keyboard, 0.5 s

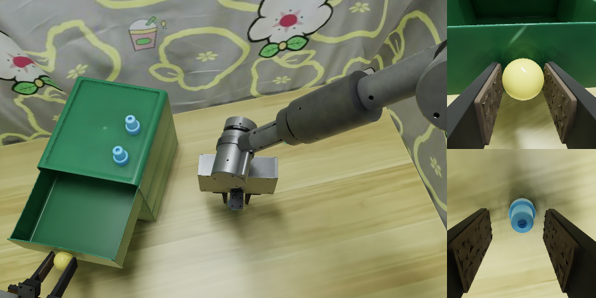R 28 846 322, 1 100 0, -100 1 5, 39. L -276 701 144, 21 42 88, 97 0 -24, 31. Camera 897, 0 89 46, 100 0 0

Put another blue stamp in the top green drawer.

R> f11 x30 L> x11
